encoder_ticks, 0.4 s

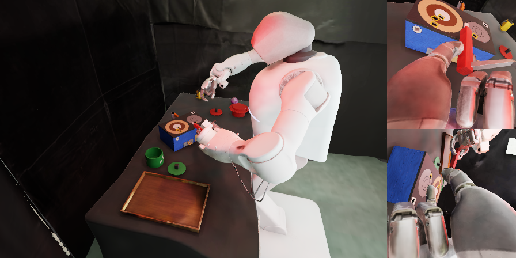R joints 90 -67 -16 90 -38 27 0, 419 -178 178, -39 81 -43, -80 -7 59, 26, tips -44 -77 197, -42 -110 197, -24 -78 95, -3 -79 90, 15 -86 80. L joints 53 -68 11 110 94 -30 -25, 392 102 148, 76 -64 -5, -62 -72 -31, 14, tips -43 83 192, -44 107 193, -26 77 97, -6 78 92, 12 85 81. Camera 159 968 784, 24 -78 -58, -95 -30 0
3071,1290,1871,3077,1610,2360,2051,26,-44,-77,197,-42,-110,197,-24,-78,95,-3,-79,90,15,-86,80,2646,1277,2169,3297,3122,1702,1768,14,-43,83,192,-44,107,193,-26,77,97,-6,78,92,12,85,81

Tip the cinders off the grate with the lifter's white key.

3071,1290,1871,3077,1610,2360,2051,28,-44,-77,197,-42,-110,197,-24,-78,95,-3,-79,90,15,-86,80,2618,1399,2310,3280,3265,1543,1750,0,-43,83,193,-44,106,193,-26,77,97,-6,79,92,12,85,81
